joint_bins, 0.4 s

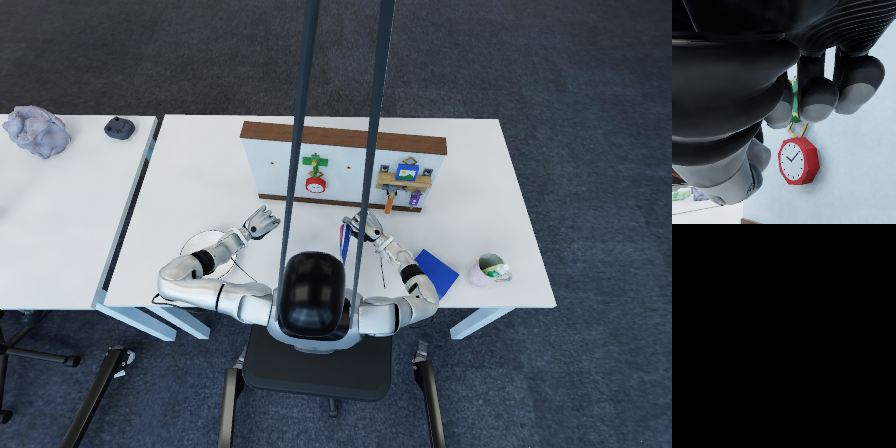R joints -22 -48 44 13 -39 -27 -36, 321 -50 119, 5 87 -50, 44 43 79, 16, tips -41 78 127, -38 108 127, -32 75 77, -47 78 73, -57 81 60. L joints -33 95 -72 -25 46 11 25, 296 181 133, 47 -7 -88, 52 -78 34, 12, tips 15 83 128, 12 109 127, 14 81 76, 29 84 75, 42 84 66. Camera -196 -47 1057, 48 3 -88, 9 -100 2

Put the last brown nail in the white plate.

128 128 128 128 128 128 128 0 128 128 128 128 128 128 128 128 128 128 128 128 128 128 128 146 147 117 127 118 143 142 0 128 128 128 128 128 128 128 128 128 128 128 128 128 128 128
